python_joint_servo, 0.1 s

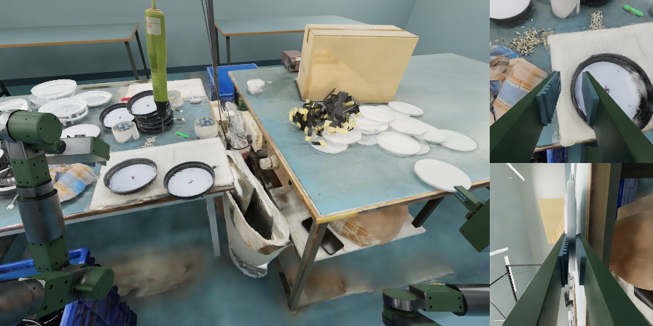R joints 132 -97 0 -96 47 94 -1, 615 -630 21, 100 8 0, -1 1 -100, 8. L joints -126 -92 95 -123 5 121 -7, 651 428 95, 62 3 -78, 9 -100 3, 26. Torso joints 569. Base. Head 0 40. Camera 135 1 522, 77 0 -64, 1 -100 0
right.servo_j([2.308, -1.696, 0.007, -1.677, 0.828, 1.644, -0.011])
right.gripper.move(0.008)
left.servo_j([-2.201, -1.610, 1.655, -2.145, 0.087, 2.112, -0.128])
left.gripper.move(0.026)
torso.move(0.569)
base.move(0.000, 0.000, 0.000)
head.move(0.000, 0.700)

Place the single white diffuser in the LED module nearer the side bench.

right.servo_j([2.318, -1.696, -0.004, -1.702, 0.819, 1.657, 0.018])
right.gripper.move(0.000)
